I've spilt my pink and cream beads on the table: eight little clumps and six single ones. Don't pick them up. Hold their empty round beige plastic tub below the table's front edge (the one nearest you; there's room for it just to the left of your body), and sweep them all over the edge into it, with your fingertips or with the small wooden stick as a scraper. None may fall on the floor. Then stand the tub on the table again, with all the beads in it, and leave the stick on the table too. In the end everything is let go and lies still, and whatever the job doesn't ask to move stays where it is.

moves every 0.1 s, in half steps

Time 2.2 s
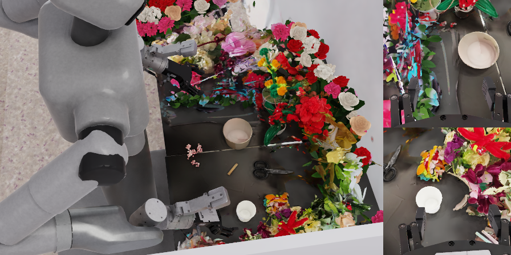C559 R523801361578558522526501404070e401731328 L506802469580559497495500400070e382730475

L514520496493498503460
L526540494483496507460
L537554491480494508471
L542558491478494509490
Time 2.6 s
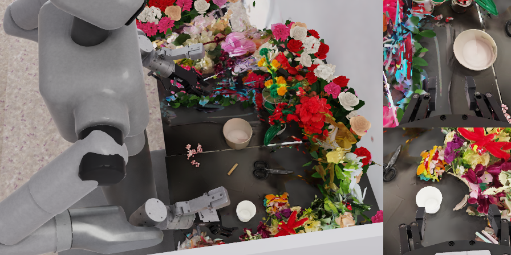C559 R523801361578558522526501404070e401731328 L511811467577563492499489401030e387737474

L537546491482496508500
L536546494483496507500
L539554490480494508500
L536550492482494508500
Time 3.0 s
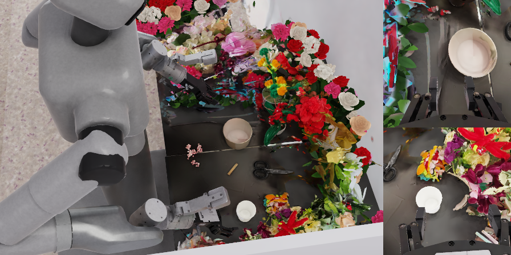C559 R523801361578558522526501404070e401731328 L517820466574566486503477403029e395745473

L536544492482496508500
L533546491482496510500
L531540496485496506500
L524530496489496505500
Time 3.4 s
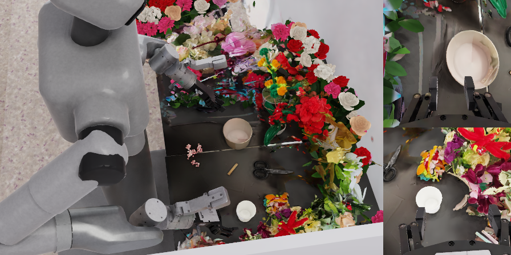C559 R523801361578558522526501404070e401731328 L524830464570568480508465407029e405753472

L518526497491498504500
L518520497491498504500
L513518499493498503500
L511512500
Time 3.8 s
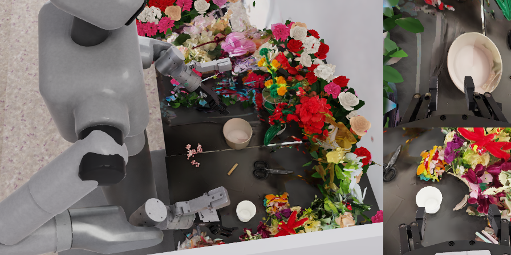C559 R523801361578558522526501404070e401731328 L527833463569569477509460409029e409755472

L508512499496498502500
L510510498494498502500
L509510496494498502500
L508510499496498502500
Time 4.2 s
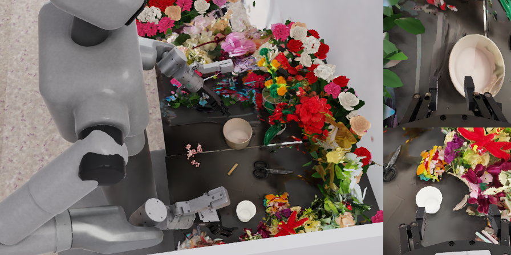C559 R523801361578558522526501404070e401731328 L528836463568569476511458410029e412756471

L506508500
L502504499
hold
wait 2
L511514491498500501493
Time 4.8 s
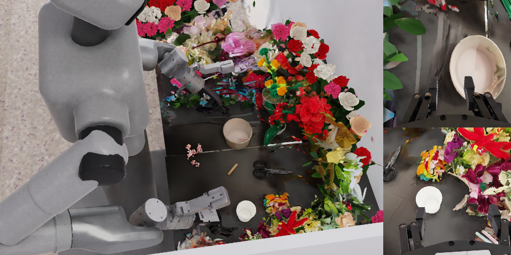C559 R523801361578558522526501404070e401731328 L529837463568569476512457410028e413757471

L521526487498500501493
L517518489500500500495
L513516490
L513520490
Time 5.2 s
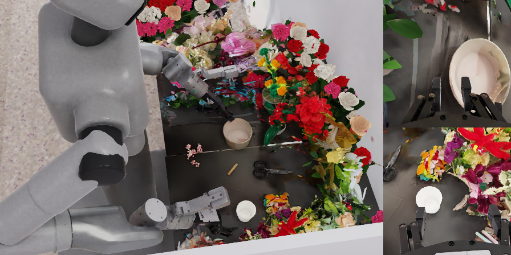C559 R523801361578558522526501404070e401731328 L532841461568569476512457411022e416758470

L513520490
L510512494
L507512495e510502513
L505512496e510502513
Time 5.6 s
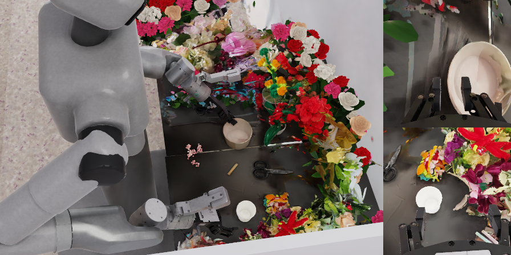C559 R523801361578558522526501404070e401731328 L534844459568569476512456411022e419759470

L505512496
L506512498
L506512498
L506510498
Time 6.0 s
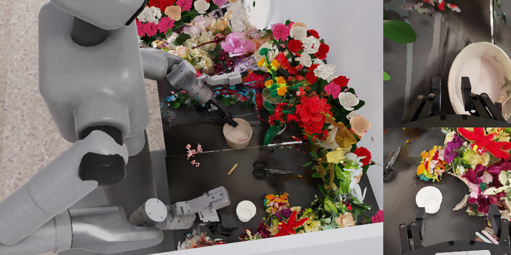C559 R523801361578558522526501404070e401731328 L535846458568569475512456411022e421760471

L504506498
hold
hold
hold
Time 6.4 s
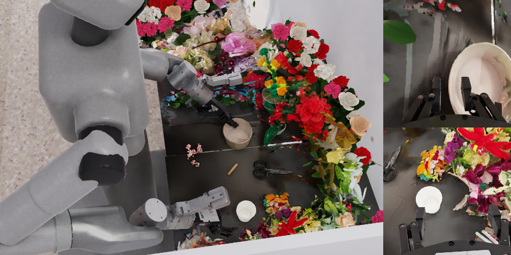C559 R523801361578558522526501404070e401731328 L535847458568569475512457411022e422760471

L500500500500500500477
L500500500500500500477
L500500500500500500488
L496504502
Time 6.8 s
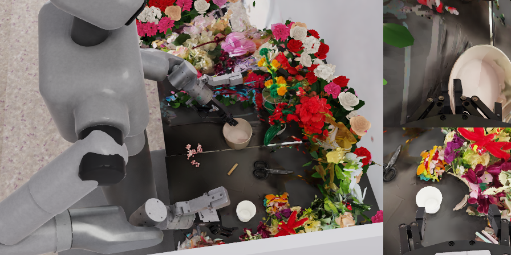C559 R523801361578558522526501404070e401731328 L536846458568569475512456411004e422760471

L496504502
L496504502
L487480501
L476454499
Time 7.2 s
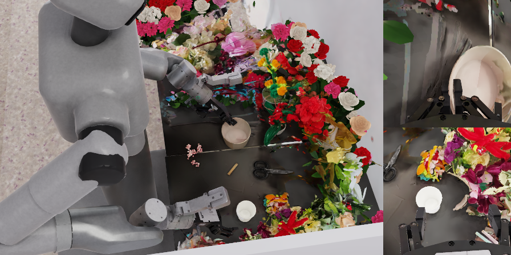C559 R523801361578558522526501404070e401731328 L534844458567570476512457411004e420759471

L456450494492500497496
L442458491485500495496
L451480497488500498497
L451490497491500499497
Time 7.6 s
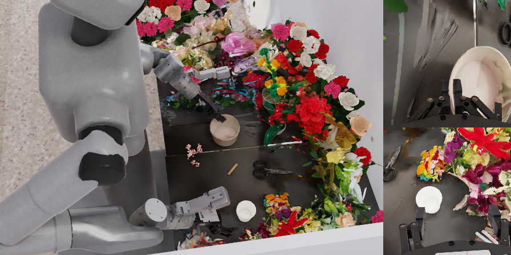C559 R523801361578558522526501404070e401731328 L524838457568567471511451414004e409755471

L441492494488500498497
L426498494487500499497
L449498497493500499497
L450498499
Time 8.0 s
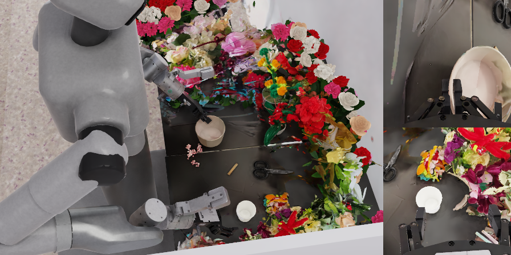C559 R523801361578558522526501404070e401731328 L512838456569564467511445417004e401750472

L441494499
L426500498
L450498499
L452496498
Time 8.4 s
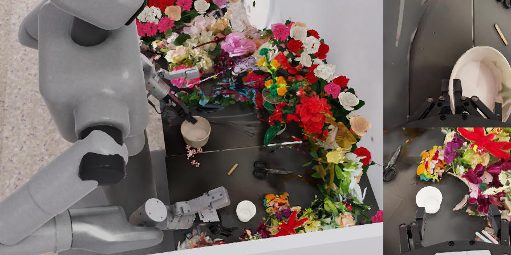C559 R523801361578558522526501404070e401731328 L501838455569564467511445417004e394744472

L441494499
L423498497
L450498499
L452498498
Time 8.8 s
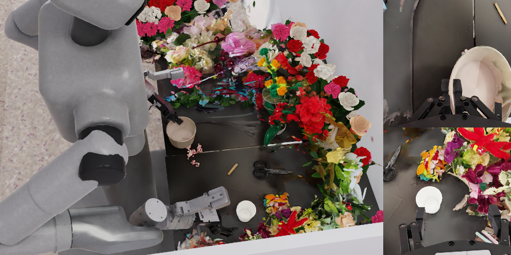C559 R523801361578558522526501404070e401731328 L490838455568565466511445417004e388739471

L441494499
L423498497
L450500499
L450500499
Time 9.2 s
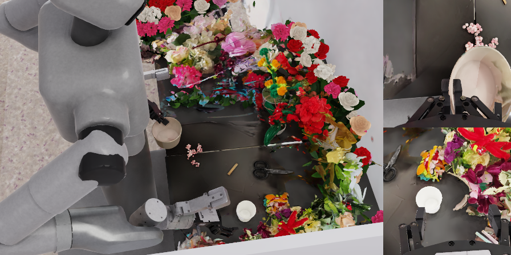C559 R523801361578558522526501404070e401731328 L477837454569564466511445417004e383732471

L444496500
L432500498
L447500498
L461498499
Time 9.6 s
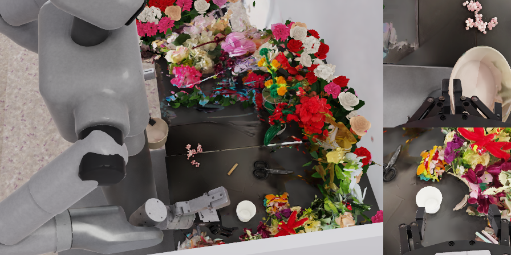C559 R523801361578558522526501404070e401731328 L466837454569564466510445417004e379727470

L468498500
L474498500
L478498500
L485498500
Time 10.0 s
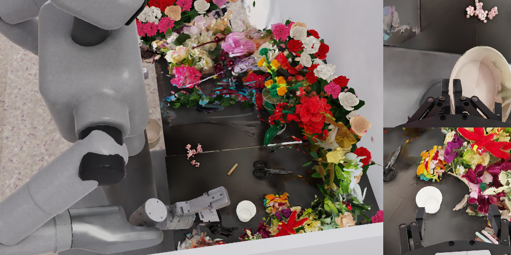C559 R523801361578558522526501404070e401731328 L461837454569564466511445417004e378725470

L487498499
L489498500
L487498501
L487496501
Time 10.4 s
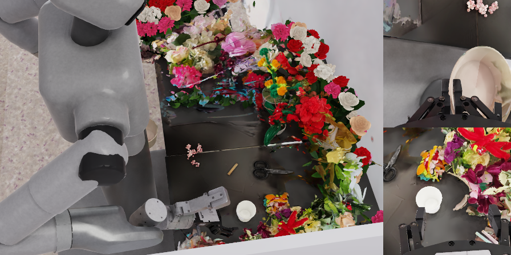C559 R523801361578558522526501404070e401731328 L458837454569564466511445417004e378724470

L491496499
L497498499
L500498500
L503496501
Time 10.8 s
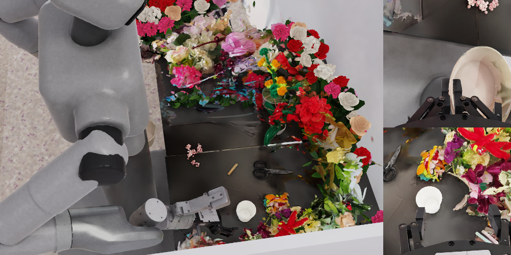C559 R523801361578558522526501404070e401731328 L457838454569564466511445417004e377723470

L503496501
L503496501
L503496501
L503498501
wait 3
R501500502e502502499
R508502508506504500500e505508502
R517502519513508499500e510518504
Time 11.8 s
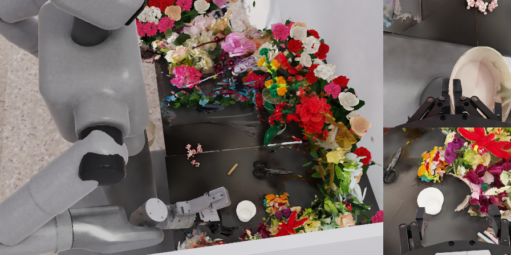C559 R524802362579557522524504403070e402732328 L457837454569564466511445417004e377723470

R523504529518510497500e518526506
R529506540523512497500e525534507
R535510548526514500500e532540509
R542510559531516502500e540546512
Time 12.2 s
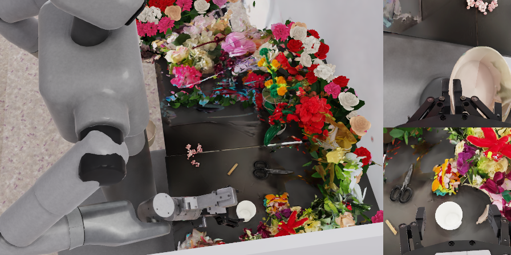C559 R529803369581554523516518403070e406738329 L457837454569564466511445417004e377723470

R545512566536518503500e545550514
R546514574536518504500e552552515
R543520584537516511500e559554517
R541522593538514513500e568554517
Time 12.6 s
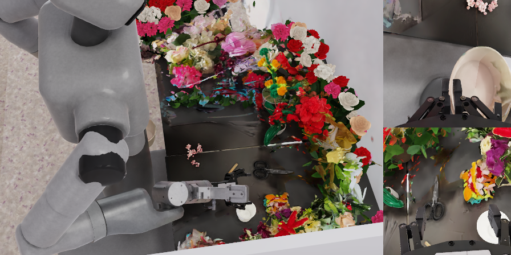C559 R538808385581552527499547412070e418749332 L457837454569564466510445417004e377723470

R538526601537514515500e575552519
R531532606533512523500e582548520
R525534613530508526500e587544522
R517534614527504528500e592538523
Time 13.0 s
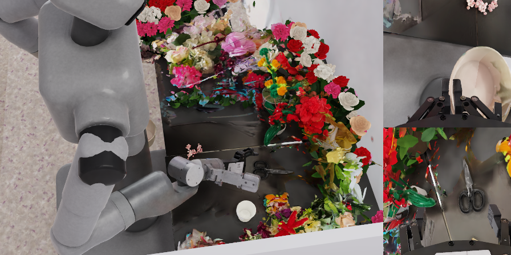C559 R542816406574559533481565426070e434758336 L457837454569564466511445417004e377723470

R505540612519502531500e596532523
R496542606514500533500e599526524
R487542599508496536500e601518523
R481544584502494536500e601510523
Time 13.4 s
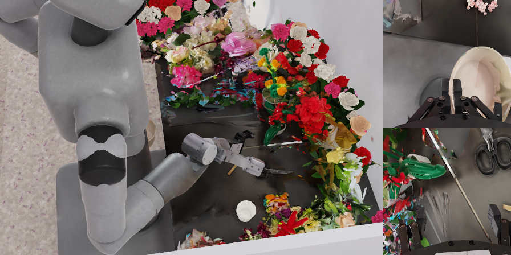C559 R539826426555574538462563433070e453763341 L457837454569564466511445417004e377723470

R476544568497494534500e601502523
R474544547490494534500e598496522
R475542528485494532500e595488521
R479536511480496530500e593482520
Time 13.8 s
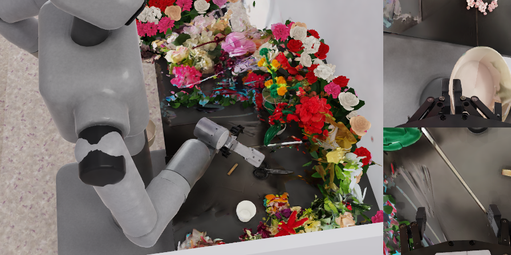C559 R532836435532589534449546428070e472762345 L457837454569564466511445417004e377723470

R482532492477496529500e586478520
R490526480476498525500e579474517
R495522467474500521500e572472516
R500514463475500519500e564472514
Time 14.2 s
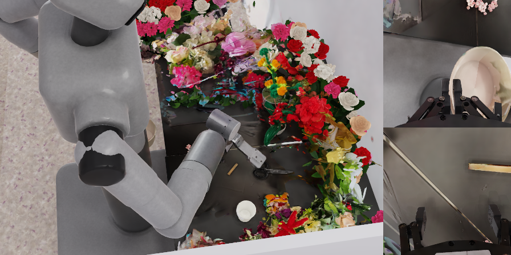C559 R527842430512598518442522422070e487757349 L457837454569564466511445417004e377723470

R505508459476502516500e557472511
R509502459480504515500e550472510
R511500463483504511500e540476507
R512498467486504508500e531480507
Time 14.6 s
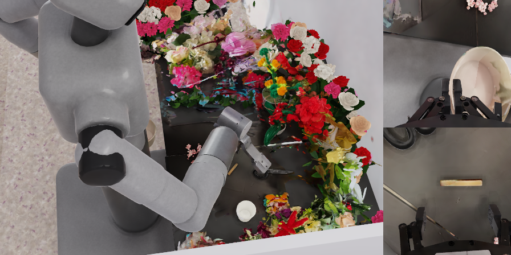C559 R527843422502600504438505422070e496752350 L457837454569564466511445417004e377723470

R508496477489502505500e524484505
R505496487493500503500e515490505
R502498495e506496504
hold
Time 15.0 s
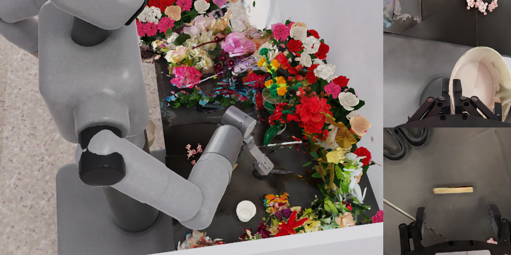C559 R528842419500600500438500422070e499750351 L457837454569564466511445417004e378724469

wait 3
R501500502500500500492 L506522500501500502497
R500500500500500500492 L513544499503500503497
R500500500500500500494 L513562495
L508570494502500504497
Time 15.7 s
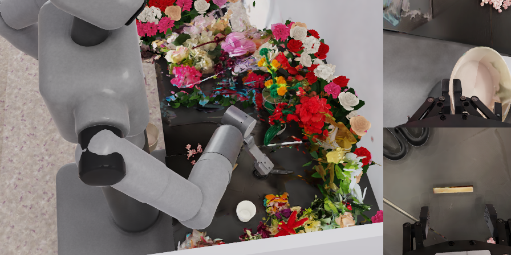C559 R528842420500600500438500422062e499750351 L459846454568566468512447416004e381730469

L505574496
L503574497
L501552497
R504520500 L504550494
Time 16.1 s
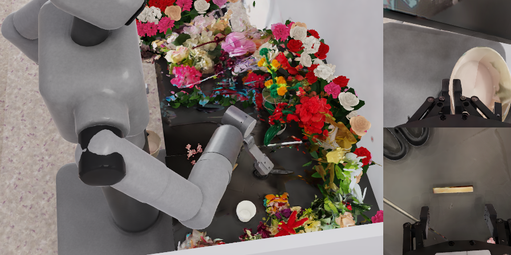C559 R528842420500600500438500422062e499750351 L460858454568566468513447416004e388739468

R510540498499502498500 L509562490
R506530498 L507546491
R497524499 L529518477
R499524503 L543504467
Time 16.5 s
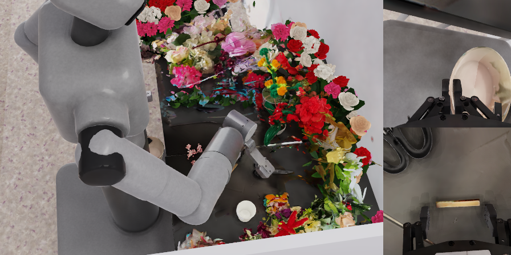C559 R530848420501600500437500422062e498751354 L462866452567567469513448416004e395746467

R497520499 L537498469
R496512500e485510506 L529496475
R496510502e484510504 L523498473
R493510503 L527496471
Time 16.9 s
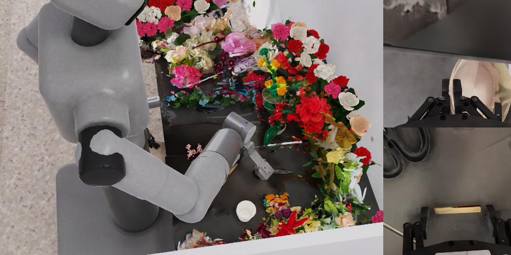C559 R530851419501600499437500422062e496752356 L470866446568566468513447416004e396747465

R498506501 L518498480e506504508
L512500482e505502511
L508498482
L508498484
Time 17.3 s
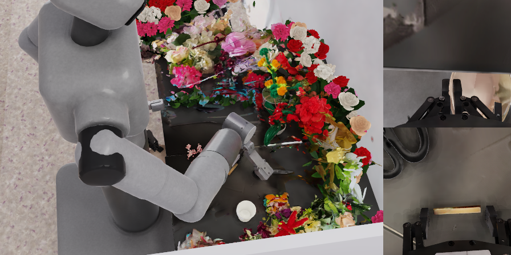C559 R530851419500600499437500422062e496752356 L472865443568566468512447416004e397748465

L506498484
L505500485
L505498485
L505500485e504502509
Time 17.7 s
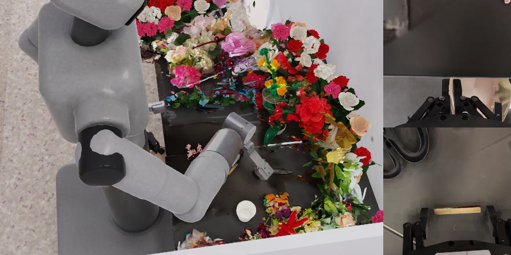C559 R530851419500600499437500422062e496752356 L474865441568566468513447416004e397748464

L504500490e504502514
L502500495
hold
hold
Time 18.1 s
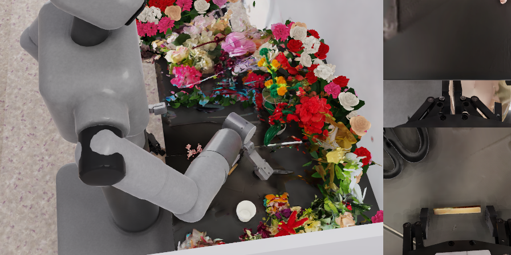C559 R530851419500600499437500422062e496752356 L474865440568566468512447416004e398748466

hold
R500500500502500499478
R500498500502500499478
R500498500500500500485
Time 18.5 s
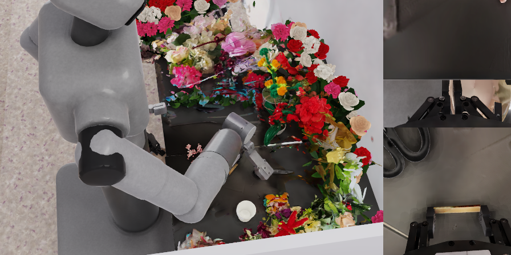C559 R530851419501600500437500422049e496752356 L474865440567566468512447416004e398748466

R498500501500502500492
R492480501501500502492
R484460504502496504492
R462464512506488508490
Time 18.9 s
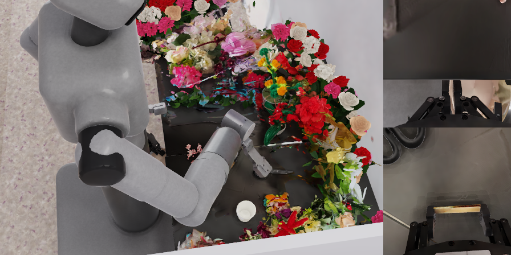C559 R527846420498600501439499420049e496752353 L474865440567566468512447416004e398748466

R442478517510482513490
R447490513509484511490
R436474513508482514490
R418454517510476520490
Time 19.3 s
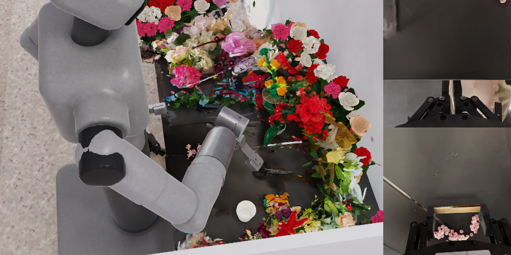C559 R517842423489599505449499414049e495753350 L474865440567566468512447416004e398748466

R420444520511474517490
R433444515511478515490
R463466511506488508490
R491490504
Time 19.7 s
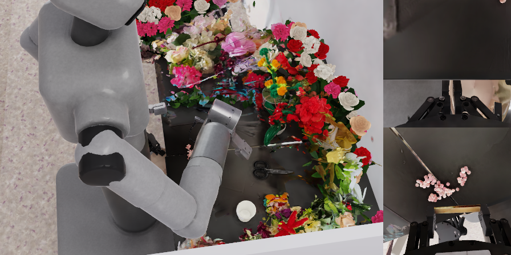C559 R503832426478597509462500407049e495753346 L474865440567566468512447416004e398748466

hold
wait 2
R503516492497502493490
R508532484495504487490
R505550476492504482490
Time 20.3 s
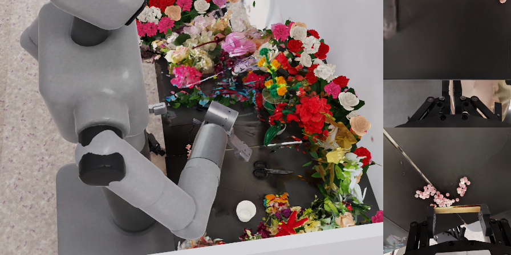C559 R505836424485599507460501408049e494753346 L474865440567566468512447416004e398748466

R510562468489506479490
R503556471490506482490
R502544478491504484490
R497538488494502492490e506498508
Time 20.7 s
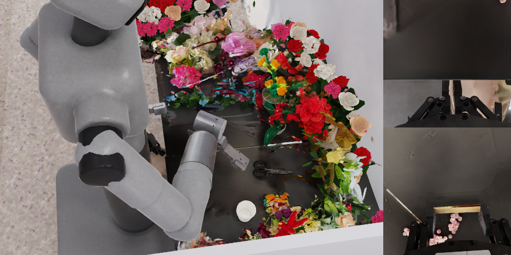C559 R507846419498600501457500410049e492755346 L474865440567566468512447416004e398748466

R492538497e509496511
R499524498
R496512502
R479504511
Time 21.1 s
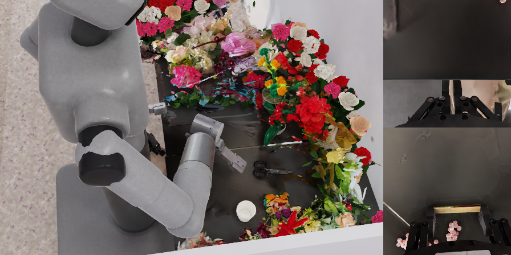C559 R506850420499600500457500410049e492754348 L474865440567566468512447416004e398748466

R460504519
R449502523501494502490
R450500521501492502490
R452500520500484500490
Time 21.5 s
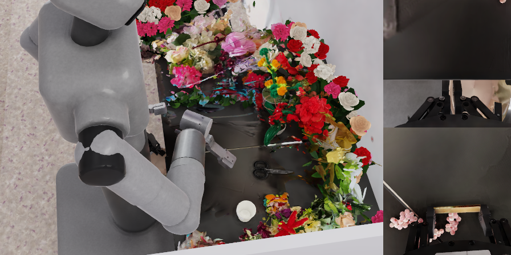C559 R498851423499600501460500408049e490756350 L474865440567566468512447416004e398748466

R450502521500476500490e510496518
R450500521501474502490e514494518
R461498516500472500490
R464500513501476502490
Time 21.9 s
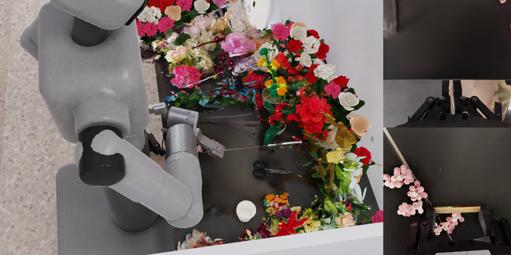C559 R488851427498600500477500403049e491755353 L474865440567566468512447416004e398748466

R465500510502480504490
R466500507502480506490
R464498506500480506490
R466498506501480508490
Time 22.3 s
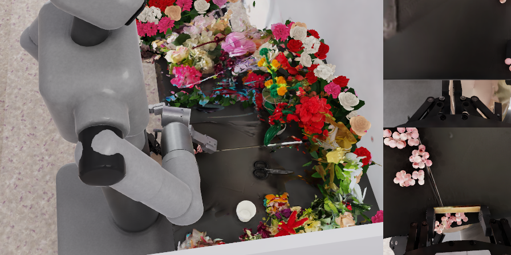C559 R481851428493600500492500400049e491755355 L474865440567566468512447416004e398748466

R466498506501480508490
R468500502501482508490
R467500503500482511490
R490478502499492509490
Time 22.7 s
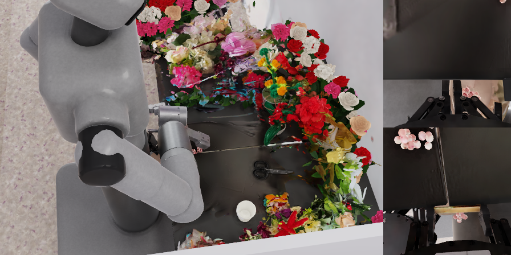C559 R474850429486599499504500400049e491755356 L474865440567566468512447416004e398748466

R513456505500502504490
R545456509502512504490
R558466510501516508490
R564474508501516508490
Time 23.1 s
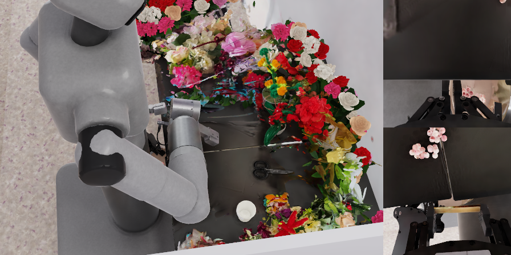C559 R481842431481598501497500400049e495753355 L474865440567566468512447416004e398748466

R551482507502512504490
R552468506500512504490
R560448508499514509490
R549464508502510504490
